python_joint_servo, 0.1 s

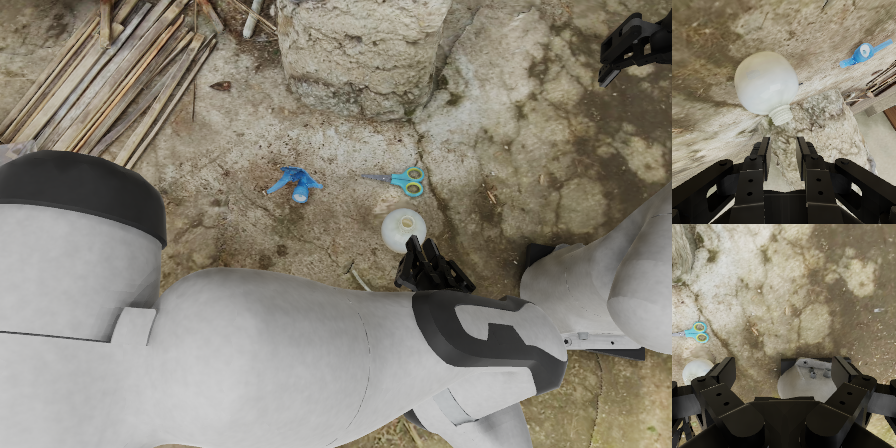R joints -27 -81 -31 -161 -31 82 9, 215 -418 335, 0 0 -100, -33 -94 0, 85. L joints -29 31 -2 -115 64 105 17, 90 -150 124, 89 3 -46, 19 89 41, 24. Camera -81 11 853, 30 -4 -95, -13 -99 0
right.servo_j([-0.472, -1.421, -0.544, -2.807, -0.544, 1.429, 0.157])
right.gripper.move(0.085)
left.servo_j([-0.512, 0.543, -0.038, -2.006, 1.123, 1.832, 0.294])
left.gripper.move(0.024)

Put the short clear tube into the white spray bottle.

left.servo_j([-0.386, 0.432, -0.126, -2.083, 0.958, 1.961, 0.886])
